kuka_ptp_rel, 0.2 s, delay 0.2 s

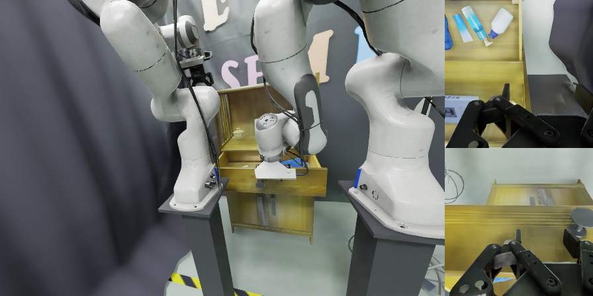R joints 136 40 -54 -160 -34 185 122, 165 19 -46, 48 -2 -88, 1 100 -2, 60. L joints 2 -46 9 -147 5 109 6, 342 381 371, 15 0 -99, 0 100 0, 88. Camera -524 -5 348, 89 33 -30, 30 -94 -14

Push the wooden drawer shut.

R: PTP_REL {A1 -7.76, A2 2.20, A3 -0.30, A4 3.12, A5 -2.36, A6 2.78, A7 -3.61}
R: GRIP(59.6)
